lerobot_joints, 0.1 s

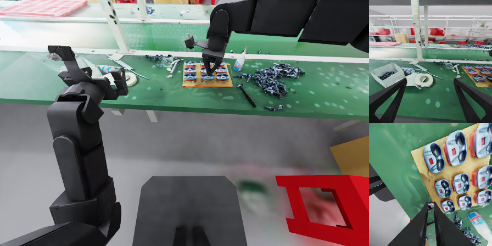R joints -91 21 102 -74 -92 17 78, 625 -75 71, -1 2 -100, 94 -35 -2, 12. L joints 3 -11 9 130 14 0 -48, 530 264 142, 100 -1 -8, -1 -100 0, 99. Torso joints 160. Base. Camera 217 27 368, 50 0 -87, 0 -100 0
{"right_j1.pos": -91.3, "right_j2.pos": 21.3, "right_j3.pos": 102.1, "right_j4.pos": -73.9, "right_j5.pos": -92.1, "right_j6.pos": 17.4, "right_j7.pos": 78.3, "right_grip.pos": 12, "left_j1.pos": 3.2, "left_j2.pos": -10.8, "left_j3.pos": 8.5, "left_j4.pos": 129.8, "left_j5.pos": 14.1, "left_j6.pos": 0.3, "left_j7.pos": -48.5, "left_grip.pos": 99, "t1.pos": 160.0, "forward.pos": 0.0, "left.pos": 0.0, "turn_left.pos": 0.0}

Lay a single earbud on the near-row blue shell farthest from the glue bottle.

{"right_j1.pos": -91.3, "right_j2.pos": 13.4, "right_j3.pos": 103.0, "right_j4.pos": -61.9, "right_j5.pos": -91.3, "right_j6.pos": 33.7, "right_j7.pos": 76.1, "right_grip.pos": 6, "left_j1.pos": 3.2, "left_j2.pos": -10.8, "left_j3.pos": 8.5, "left_j4.pos": 129.8, "left_j5.pos": 14.1, "left_j6.pos": 0.3, "left_j7.pos": -48.5, "left_grip.pos": 98, "t1.pos": 160.0, "forward.pos": 0.0, "left.pos": 0.0, "turn_left.pos": 0.0}
